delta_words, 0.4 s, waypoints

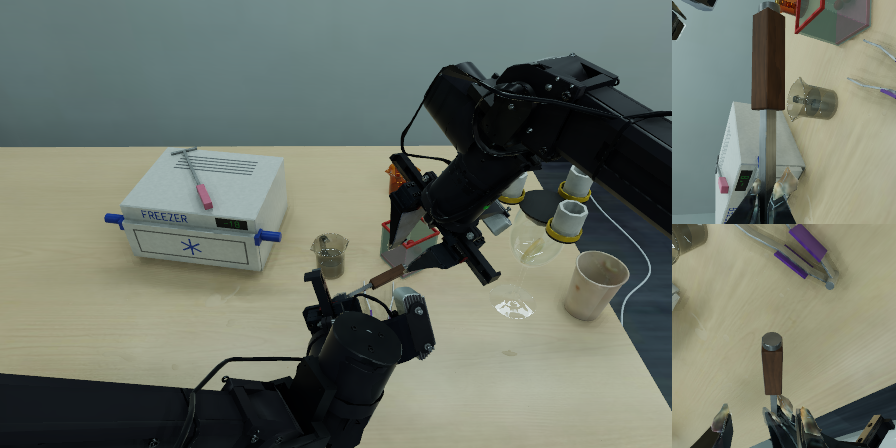R 81 387 399, -40 90 16, 50 36 -79, 34. L 7 439 367, 7 30 95, 27 91 -30, 7. Camera 605, 0 65 76, 100 0 0

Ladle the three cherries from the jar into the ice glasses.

R left 16 down 47 away 9 tipnear 1 cw 2 tipright 2 open 1 L right 0 close 7
